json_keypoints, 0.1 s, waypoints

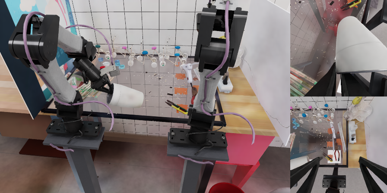R 277 -270 322, 48 1 -88, 1 -100 -1, 90. L 193 133 84, 9 -55 -83, -94 -32 10, 8. Camera -528 -109 635, 78 10 -62, 12 -99 -1
{"right": {"points": [219.0, -271.7, 426.7, 276.0, -215.2, 322.0, 277.6, -324.8, 321.1]}, "left": {"points": [181.2, 199.3, 183.0, 179.4, 128.5, 85.2, 205.8, 137.4, 82.2]}}

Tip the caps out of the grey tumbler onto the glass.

{"left": {"points": [187.5, 205.4, 158.8, 205.4, 114.7, 81.7, 224.4, 121.0, 81.4]}}
